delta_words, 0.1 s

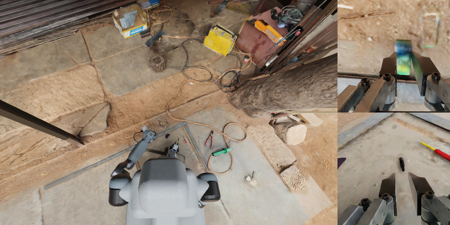R 103 1500 342, 28 57 77, 94 0 -35, 17. L -203 1497 420, -18 94 28, 86 1 52, 18. Camera 1528, 1 91 41, 100 -1 0

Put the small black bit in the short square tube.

R right 0 tipaway 0 open 1 L right 1 up 9 away 5 tipaway 1 close 18
